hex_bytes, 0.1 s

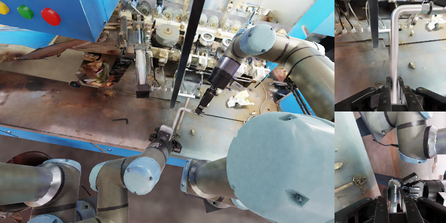R 180 522 273, -43 64 -64, -31 -76 -57, 23. L 74 617 188, 33 77 55, 91 -11 -39, 15. Camera 768, 9 89 45, 99 -10 0

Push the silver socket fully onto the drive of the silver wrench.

7F37FE800800800800FFF800800800800800800FF4
